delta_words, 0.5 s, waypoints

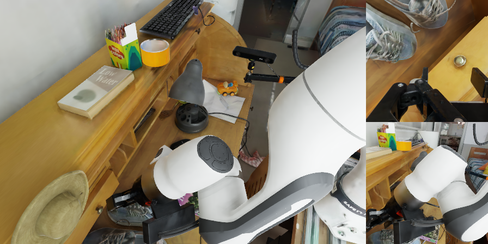R -161 548 211, -64 77 5, -69 -55 -48, 60. Camera 776, 0 74 68, 100 0 0

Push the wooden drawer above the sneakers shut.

R right 37 up 16 near 4 tipnear 1 open 28
